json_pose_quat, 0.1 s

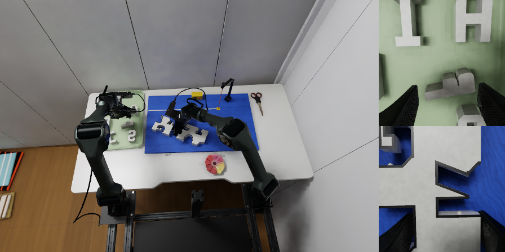R 383 46 34, 14 31 -94, 91 -41 1, 64. L 434 325 82, 20 -1 -98, 0 -100 1, 55. Camera -169 14 1057, 47 -3 -88, -6 -100 0
{"right": {"position": [0.383, 0.046, 0.034], "rotation": [0.090, -0.827, -0.536, -0.146], "gripper": 0.064}, "left": {"position": [0.434, 0.325, 0.082], "rotation": [0.004, 0.995, 0.002, 0.099], "gripper": 0.055}}

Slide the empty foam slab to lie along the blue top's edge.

{"right": {"position": [0.379, 0.026, 0.031], "rotation": [0.090, -0.833, -0.526, -0.144], "gripper": 0.059}, "left": {"position": [0.400, 0.308, 0.080], "rotation": [0.000, 0.995, 0.002, 0.099], "gripper": 0.056}}
